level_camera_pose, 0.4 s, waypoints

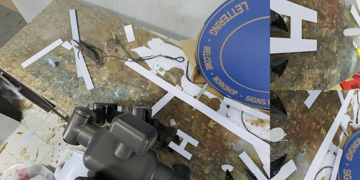R 515 1021 37, -3 64 76, 100 0 5, 83. L 231 1116 176, 61 68 -41, -56 0 -83, 57. Camera 1133, 0 90 44, 100 0 0
R629755259497564576600500505083 L558779294561568459444500417057

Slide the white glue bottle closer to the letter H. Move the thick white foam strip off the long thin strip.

R629755259497564576600500505084 L548763302560572464448500414058
